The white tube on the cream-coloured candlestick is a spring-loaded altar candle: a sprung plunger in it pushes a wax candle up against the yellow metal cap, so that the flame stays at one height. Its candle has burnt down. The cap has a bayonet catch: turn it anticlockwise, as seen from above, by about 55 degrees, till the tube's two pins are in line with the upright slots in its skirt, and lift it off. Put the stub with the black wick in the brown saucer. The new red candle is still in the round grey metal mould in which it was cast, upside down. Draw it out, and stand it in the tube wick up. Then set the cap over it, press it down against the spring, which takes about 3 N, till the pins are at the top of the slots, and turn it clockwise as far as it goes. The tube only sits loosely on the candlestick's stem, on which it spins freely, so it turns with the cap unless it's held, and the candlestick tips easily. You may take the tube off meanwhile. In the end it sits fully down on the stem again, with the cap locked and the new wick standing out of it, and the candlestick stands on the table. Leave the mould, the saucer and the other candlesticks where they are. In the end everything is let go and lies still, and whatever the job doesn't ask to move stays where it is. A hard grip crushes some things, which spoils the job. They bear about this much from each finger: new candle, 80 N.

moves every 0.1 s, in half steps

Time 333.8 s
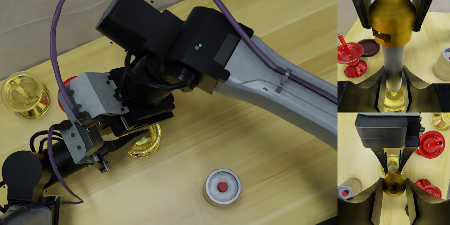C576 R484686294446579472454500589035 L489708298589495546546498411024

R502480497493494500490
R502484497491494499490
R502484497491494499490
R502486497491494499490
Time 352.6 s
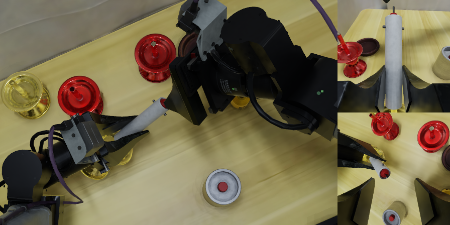C576 R504687307427563527559537572063 L489708297589496545545499411024

R485520491498500499490
R477528488498500499490
R472536488498500499490
R471546489497502498492
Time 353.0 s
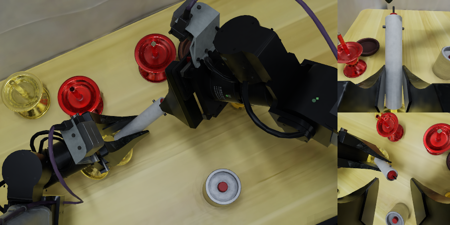C576 R501686304426561527557537573049 L489708297589496545545499411024

R470558491496504495495
R470566491494504494500
R473562490494504494500
R476556493496504495500
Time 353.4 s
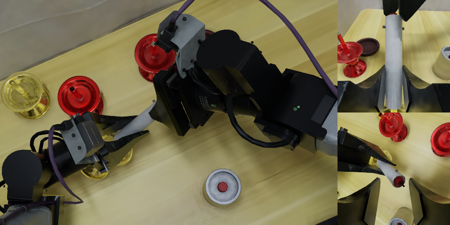C576 R497691302426562526557537573046 L489708297589496545545499411024

R483544494496504495500
R487538494496504495500
R489530495496502495500 L500496500
R486524492496502495500 L500494500
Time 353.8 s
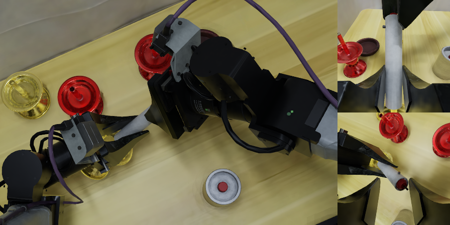C576 R496691301427562528558536573046 L489708297589496545545499411024

R483518490495500497500 L500492500
R480512487495500497500 L500490500
R477504488494498499500 L500490500
R476500485492498498500 L500490500
